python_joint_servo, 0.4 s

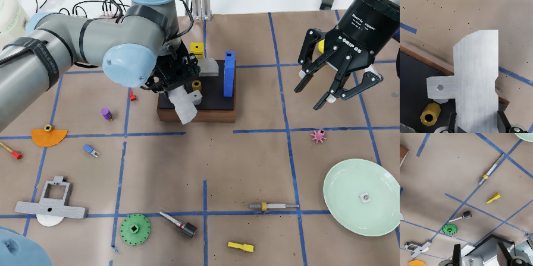R joints 82 -84 81 -63 -69 40, 455 -202 351, -35 42 -84, -80 -60 2, 43. L joints -105 -118 -83 -69 90 139, 611 68 152, 0 0 -100, -44 90 0, 48. Camera 177 -28 802, 42 4 -91, -1 -100 -5
right.servo_j([1.433, -1.461, 1.422, -1.101, -1.196, 0.702])
right.gripper.move(0.043)
left.servo_j([-1.833, -2.062, -1.445, -1.208, 1.578, 2.430])
left.gripper.move(0.048)

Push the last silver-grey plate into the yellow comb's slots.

left.servo_j([-1.833, -2.105, -1.368, -1.241, 1.574, 2.013])
left.gripper.move(0.037)
